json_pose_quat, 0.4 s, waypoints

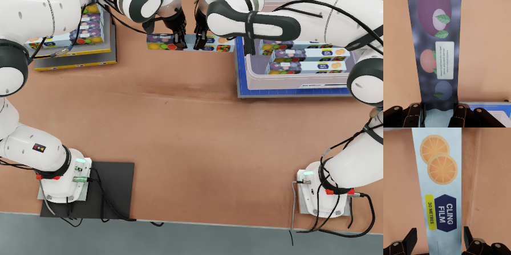R 452 13 286, 0 24 -97, -100 -1 0, 71. L 444 58 284, -1 -26 -97, 100 2 -1, 37. Camera -196 -1 1142, 33 1 -94, 5 -100 0
{"right": {"position": [0.452, 0.013, 0.286], "rotation": [0.087, -0.707, 0.697, 0.086], "gripper": 0.071}, "left": {"position": [0.444, 0.058, 0.284], "rotation": [0.088, 0.692, 0.710, -0.095], "gripper": 0.037}}

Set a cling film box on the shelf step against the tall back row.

{"right": {"position": [0.449, 0.015, 0.284], "rotation": [0.084, -0.709, 0.694, 0.089], "gripper": 0.078}, "left": {"position": [0.446, 0.056, 0.287], "rotation": [0.092, 0.694, 0.708, -0.092], "gripper": 0.000}}
